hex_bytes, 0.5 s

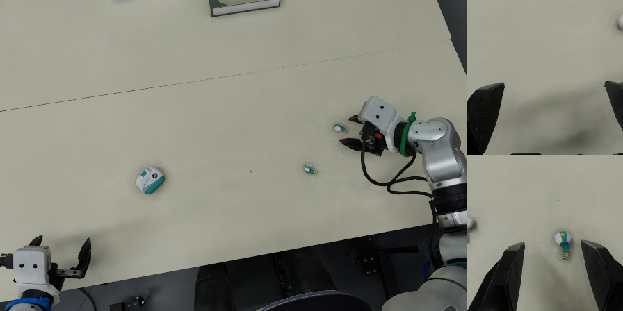R 216 719 247, -63 71 32, 47 2 88, 44. L -329 695 27, 0 58 81, 100 7 -6, 81. Camera 763, -2 96 26, 100 2 0

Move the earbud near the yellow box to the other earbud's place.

7BD86880F7E17E881C73C800800800800800800000
